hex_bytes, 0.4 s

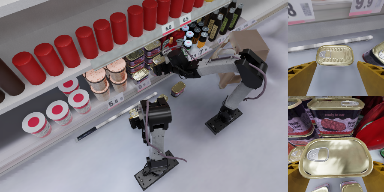R 100 825 714, -47 54 70, 83 -1 56, 92. L -21 990 472, -31 58 75, 92 -1 39, 93. Camera 1060, 0 86 52, 100 0 0

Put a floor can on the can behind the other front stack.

8237F99277F97EE80143F7E980E8F87F2873808000
